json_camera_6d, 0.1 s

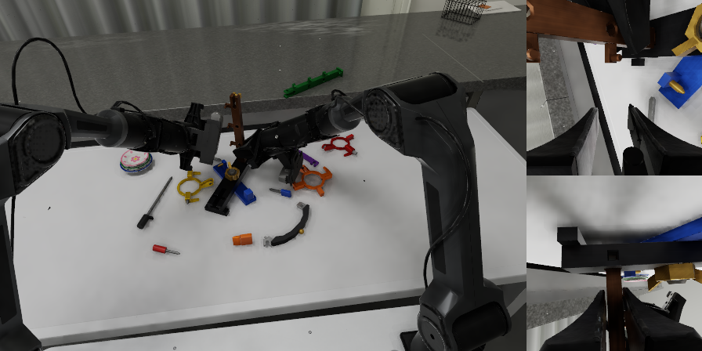R -50 -57 813, -79 16 60, -37 66 -66, 12. L -119 -83 824, 48 -1 88, -20 97 12, 29. Camera 582, -4 -72 -70
{"right": {"position": [-0.050, -0.057, 0.813], "rotation": [0.496, 0.735, 0.463, -0.366, 0.660, -0.656], "gripper": 0.012}, "left": {"position": [-0.119, -0.083, 0.824], "rotation": [0.854, 0.236, -0.464, -0.203, 0.972, 0.121], "gripper": 0.029}}

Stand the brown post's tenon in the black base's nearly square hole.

{"right": {"position": [-0.050, -0.056, 0.813], "rotation": [0.496, 0.735, 0.463, -0.366, 0.660, -0.656], "gripper": 0.000}, "left": {"position": [-0.119, -0.083, 0.824], "rotation": [0.854, 0.236, -0.464, -0.204, 0.972, 0.119], "gripper": 0.030}}
